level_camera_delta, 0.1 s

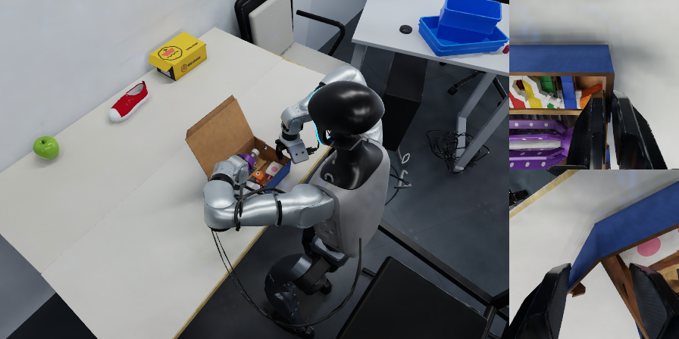R 109 895 707, 1 100 -2, -93 0 -38, 47. L -43 895 535, 1 100 0, -62 0 -78, 5. Camera 958, 0 81 59, 100 0 0

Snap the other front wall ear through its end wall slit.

R498500503501482500489 L500500500500500500496
